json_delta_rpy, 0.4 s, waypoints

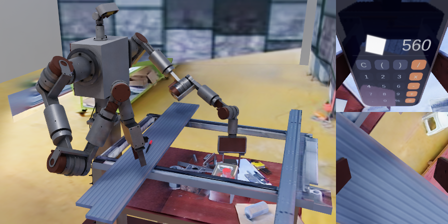R 392 -420 305, 25 2 -97, 63 -76 15, 84. L 655 192 21, 5 -17 -98, 96 28 0, 78. Camera 948 -1614 985, -32 88 -34, 94 34 0

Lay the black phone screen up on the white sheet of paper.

{"right": {"position": {"x": -1.9, "y": 0.2, "z": -1.2}, "rotation": {"roll": 0.0, "pitch": 0.1, "yaw": 0.0}}, "left": {"position": {"x": 0.4, "y": 0.2, "z": 0.2}, "rotation": {"roll": -0.1, "pitch": -0.1, "yaw": 0.0}, "grip": 0.49}}
